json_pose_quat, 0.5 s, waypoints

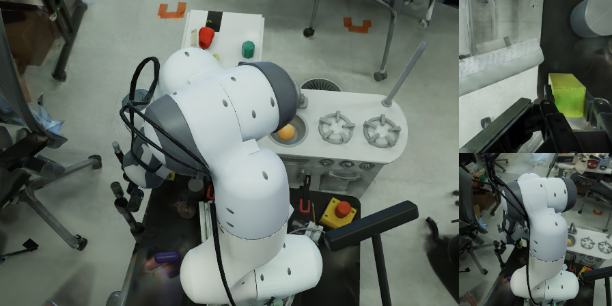R 309 272 -41, 1 -8 -100, -99 -12 0, 30. Camera -190 7 1106, 45 8 -89, 17 -98 0
{"arm": {"position": [0.309, 0.272, -0.041], "rotation": [0.028, 0.748, -0.662, 0.030], "gripper": 0.030}}

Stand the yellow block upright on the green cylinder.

{"arm": {"position": [0.312, 0.251, 0.160], "rotation": [0.030, 0.752, -0.657, 0.034], "gripper": 0.001}}
